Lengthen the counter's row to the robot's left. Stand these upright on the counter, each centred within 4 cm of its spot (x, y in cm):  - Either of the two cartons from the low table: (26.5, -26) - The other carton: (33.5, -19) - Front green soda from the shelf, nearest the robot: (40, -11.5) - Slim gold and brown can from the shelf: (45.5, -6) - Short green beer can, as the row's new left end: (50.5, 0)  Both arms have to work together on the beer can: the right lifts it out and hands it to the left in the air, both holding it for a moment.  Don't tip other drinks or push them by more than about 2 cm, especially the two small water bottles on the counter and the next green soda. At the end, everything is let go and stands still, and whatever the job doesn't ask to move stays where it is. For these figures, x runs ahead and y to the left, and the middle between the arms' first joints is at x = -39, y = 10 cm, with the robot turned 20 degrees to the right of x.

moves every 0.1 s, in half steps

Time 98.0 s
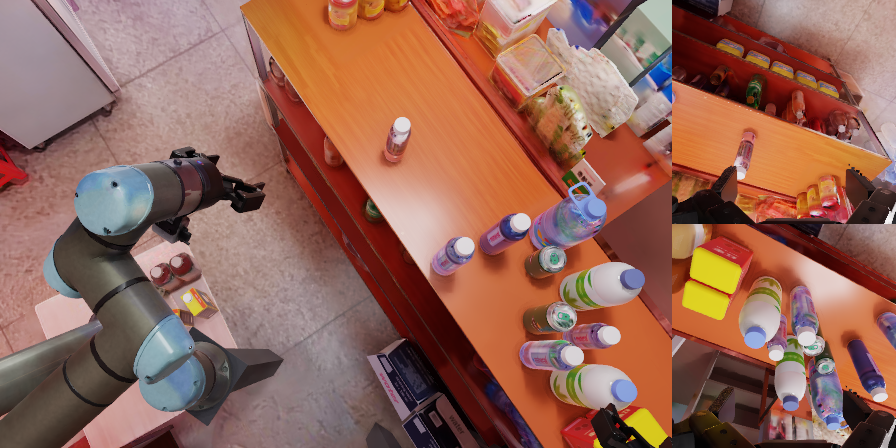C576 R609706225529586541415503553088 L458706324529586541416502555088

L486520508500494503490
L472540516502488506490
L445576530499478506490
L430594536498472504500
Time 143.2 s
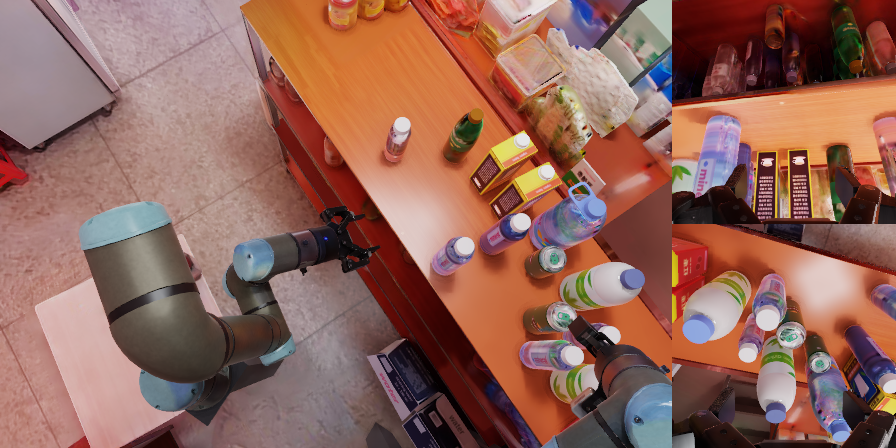C576 R608720256528592528428500570088 L517785314576557530463500593074

R496542597492520506500 L502650469495510511500
R494544598493520507500 L529652496495508511500
R494544598493518507500 L539646506497508510500
R496546597495518506500 L546640516497506507500
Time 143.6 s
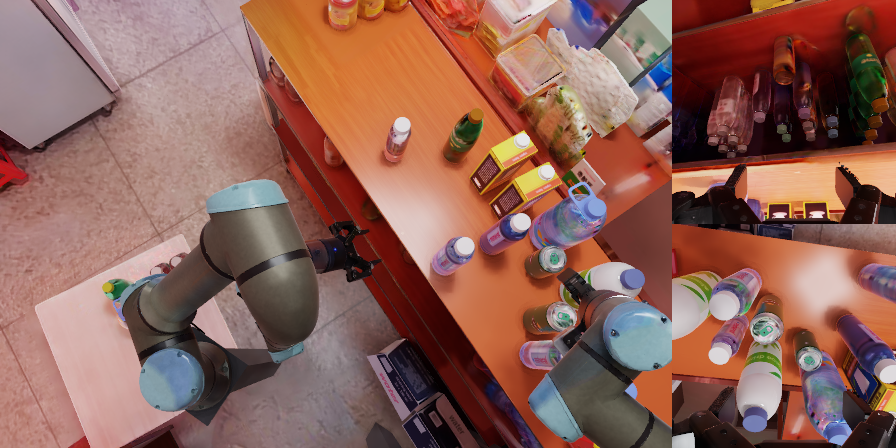C576 R607729274527594521437501578088 L522811313574563525468500595074

R498550596495518506500 L545638517499506508500
R502560588495516506500 L546636519496506508500
R506570580496514508500 L546636519497506510500
R511582566496510505500 L546638519496506508500
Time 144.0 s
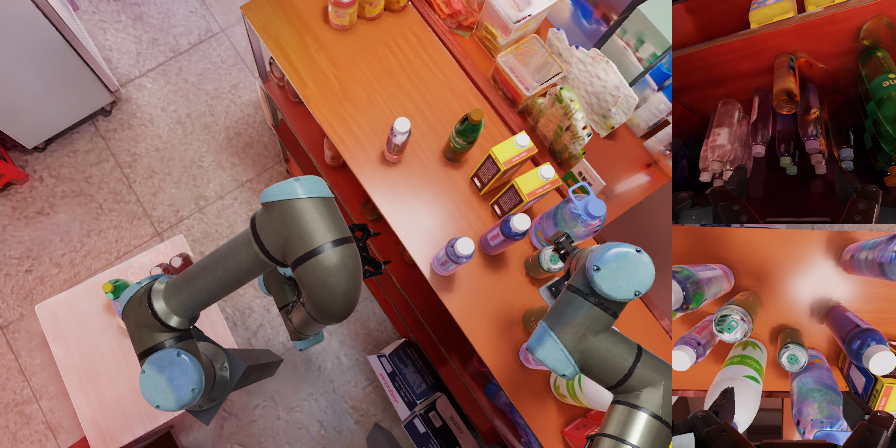C576 R608740289524596515445501584088 L531836316572567521471500596074

R515588558498510504500 L546636519499506508500
R518594542 L542626517497506507500
R519598530 L539618516499506508500
R517582517 L527588513499504506500
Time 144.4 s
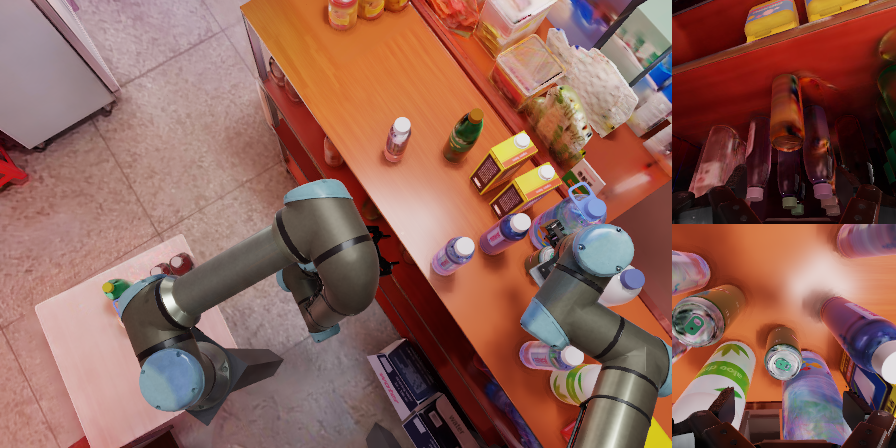C576 R611757297524596514448501586088 L539858319569570518475500597074

R515566511 L519564509
R510534503 L507530503
R504516499 L503514500
hold
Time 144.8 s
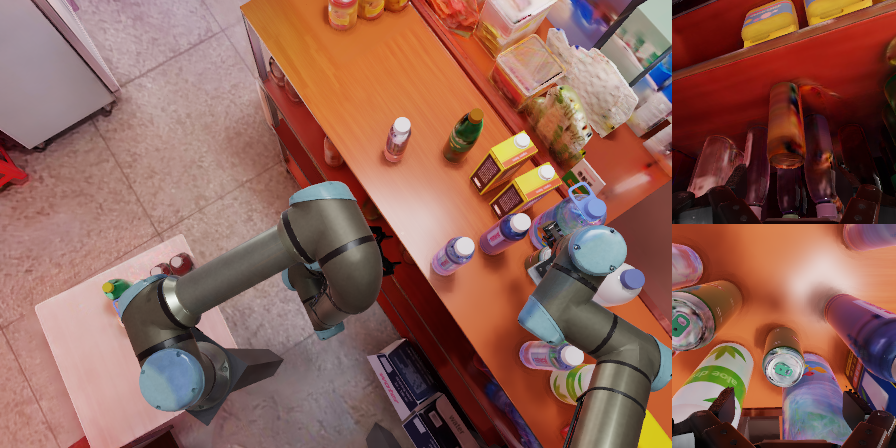C576 R613763298524596514448501586088 L540864320569570518475500597074

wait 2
R504524502500500500494 L511516502498500501500
R511548505500500500494 L525530504
R519586509500502500495 L546552509
R525604511 L557564511500502503500
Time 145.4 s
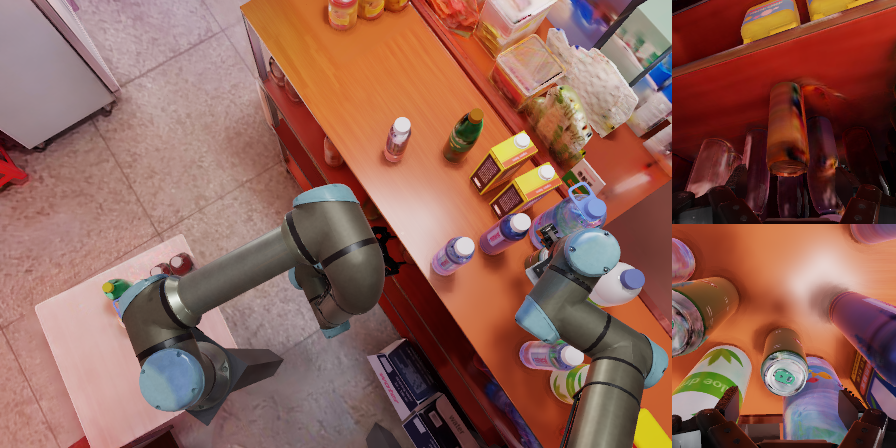C576 R615772299524596514449501586082 L546870321569571517476500597074

R523598511 L559568514
R519578509 L557560513
R513556508 L551554512
R512550506 L550552511
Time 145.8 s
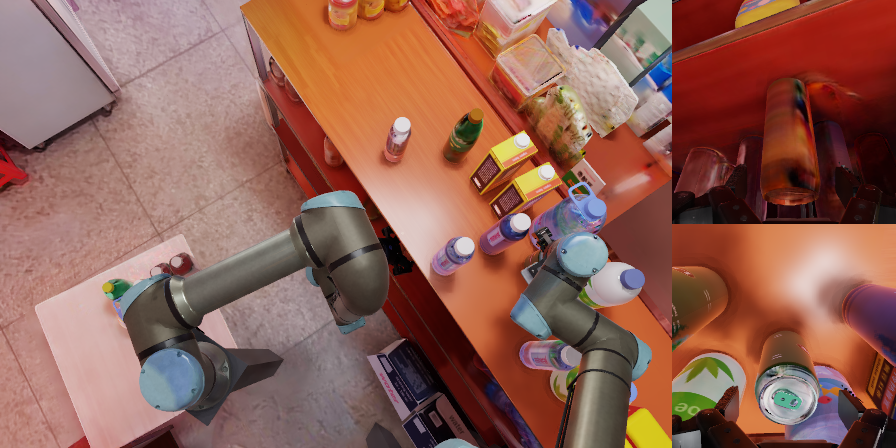C576 R618786300524596514449501586082 L556881324568571517476500597074

R510544507 L539544509
R509544506 L530536508
R509540506 L515520504
R510538503 L506510501
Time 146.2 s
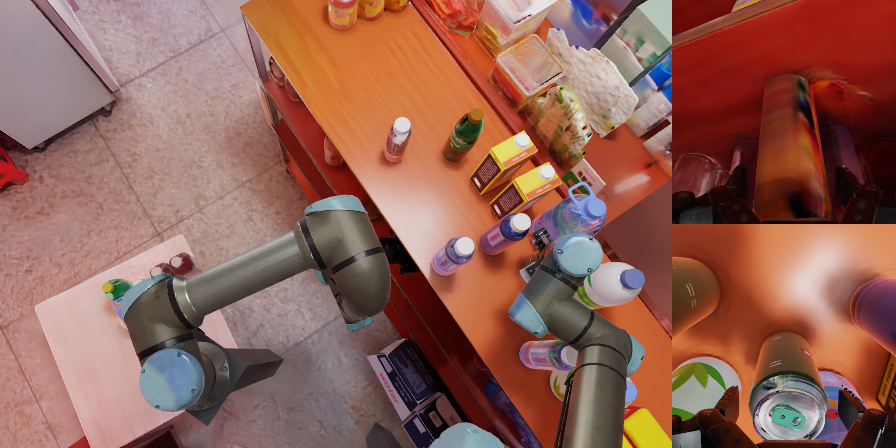C576 R620793301524596514449501586082 L561887325568571517476500597074

R507524503
R503512500
hold
hold
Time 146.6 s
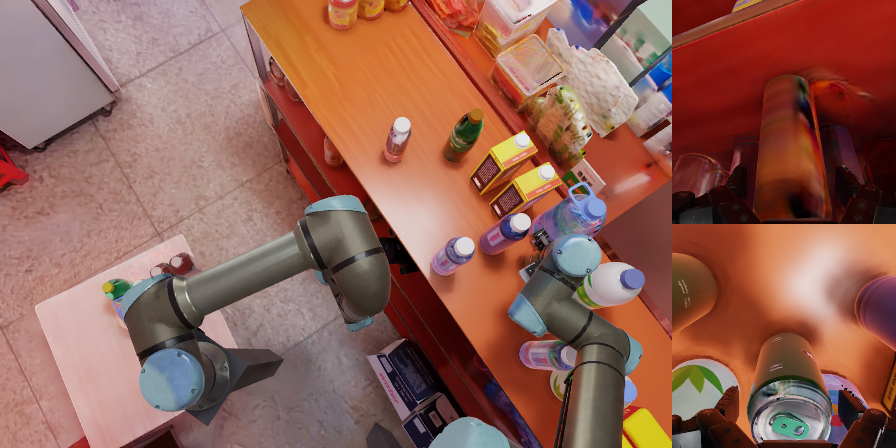C576 R620796302524596514449501586082 L561887325568571517476500597074

R500498500500500500460 L500498500500500500460
R500496500501500502460 L500494500500500500460
R493476497501500502460 L500476500500500500460
R488456494500500500460 L503460500500500500460
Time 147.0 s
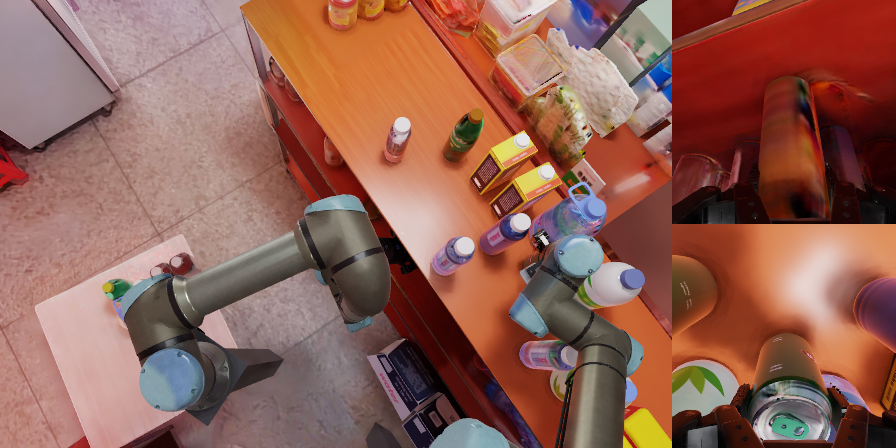C576 R620794301523596514449500586065 L560885325568572517476500597049

R489460495500500500460 L503464500500500500460
R496478501500500500460 L506482501499500498460
R501494504 L504494502499500498460
R504494502 L504494502
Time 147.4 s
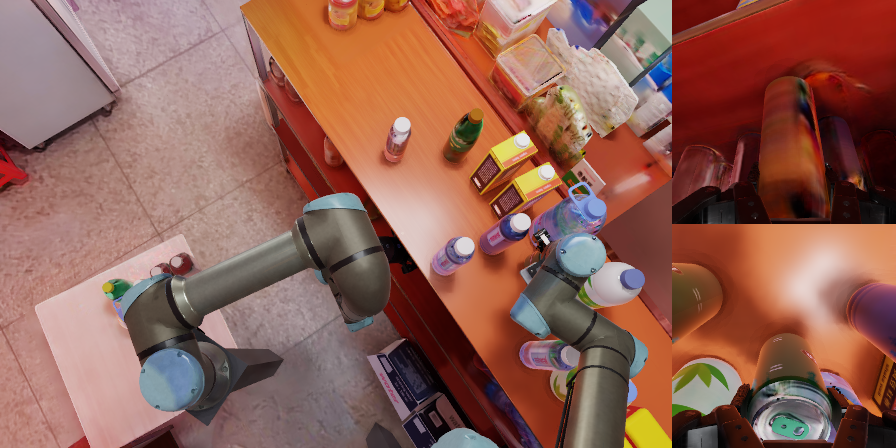C576 R619790301523596513449500586065 L561882325568572516476501597049

R503496500 L502496503
R501496502 L503496500
R501496502 L503496500
R501496502 L503496500
L501496502
hold
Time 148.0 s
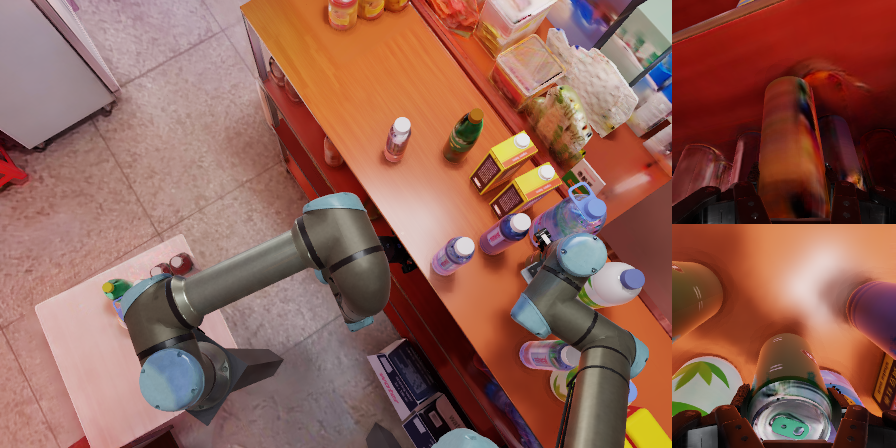C576 R619790301523596514449500586065 L561882325568572516476501597049

hold
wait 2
R493476497 L477496489503500500490
R488454494 L456492480
R480424490 L420486464
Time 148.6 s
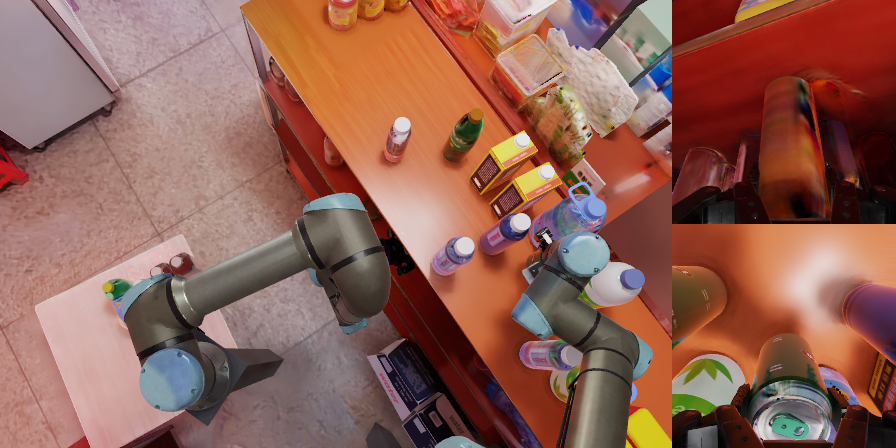C576 R618785300523596513449500586065 L556881323568571517476500597049

R479416488 L404482456
R476408488 L386480449
R479408488 L386480449
R478408486 L377468453
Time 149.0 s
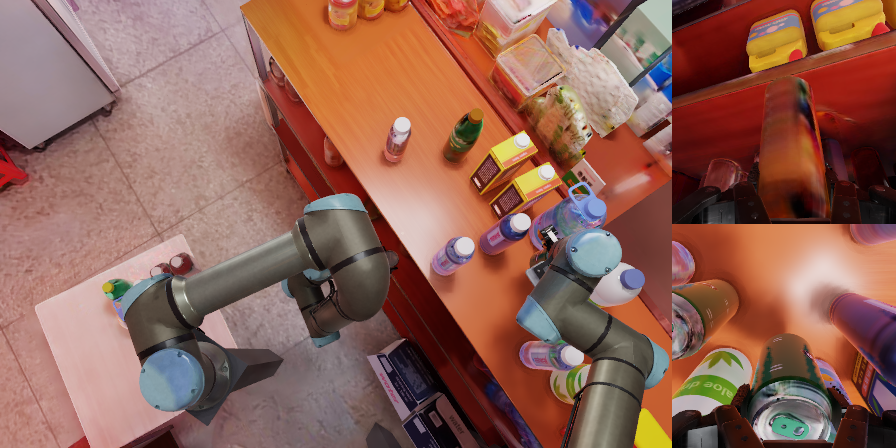C576 R614768298523596513449500586065 L536876314568571517476500597049

R479408488 L371456458501504502490
R476410488 L385420492500510500490
R477408489 L406392521500516500490
R472404486499494498490 L432366549500520500490
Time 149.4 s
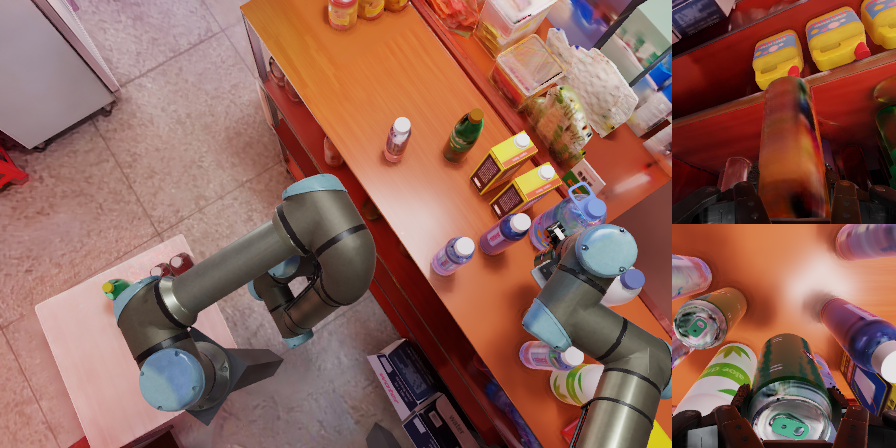C576 R610751295523596513449500586065 L517861313569571512483499599049

R467398485499490498490 L440366553500522500490
R455412483499472498490 L450362561500522500490
R451430484500460500490 L450364561500522500490
R451464486500448500490 L450362561500522500490
